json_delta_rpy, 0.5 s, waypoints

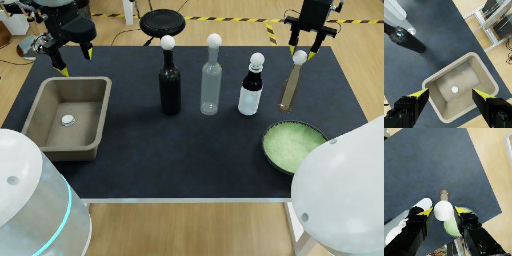R 816 -317 225, 0 1 -100, -51 -86 -1, 39. L 735 312 252, 0 0 -100, -86 51 0, 81. Camera 44 17 789, 66 -2 -75, -1 -100 1

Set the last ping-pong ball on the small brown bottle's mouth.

{"right": {"position": {"x": -0.2, "y": -0.9, "z": -3.3}, "rotation": {"roll": -0.4, "pitch": 0.1, "yaw": 0.0}, "grip": 0.64}, "left": {"position": {"x": -0.3, "y": 0.2, "z": 0.2}, "rotation": {"roll": 0.1, "pitch": 0.0, "yaw": 0.0}, "grip": 1.00}}
